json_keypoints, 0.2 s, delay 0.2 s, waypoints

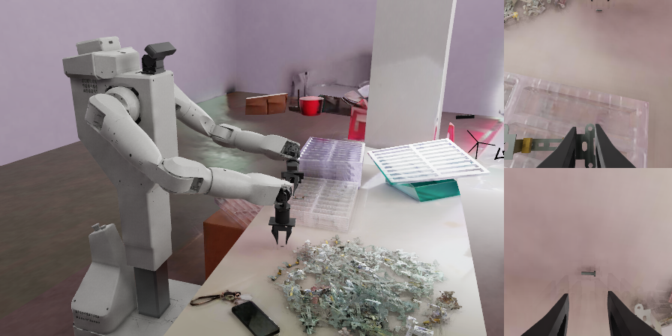R 668 -77 32, 1 0 -100, 99 17 1, 31. L 634 202 123, 16 -70 -69, -98 -21 0, 15. Base. Camera 1059 -1595 912, -30 89 -34, 95 32 0
{"right": {"points": [666.9, -76.9, 151.7, 642.2, -81.3, 31.6, 692.9, -72.4, 31.9]}, "left": {"points": [615.7, 285.8, 206.1, 617.1, 197.8, 122.7, 651.5, 205.3, 122.8]}, "base": [0.0, 0.0, 0.000]}

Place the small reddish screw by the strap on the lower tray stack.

{"right": {"points": [666.5, -70.6, 148.6, 642.2, -74.7, 28.5, 691.9, -65.4, 28.7]}, "left": {"points": [612.4, 297.6, 205.0, 622.3, 210.4, 122.5, 642.4, 215.0, 122.6]}, "base": [-0.3, 0.0, 0.000]}
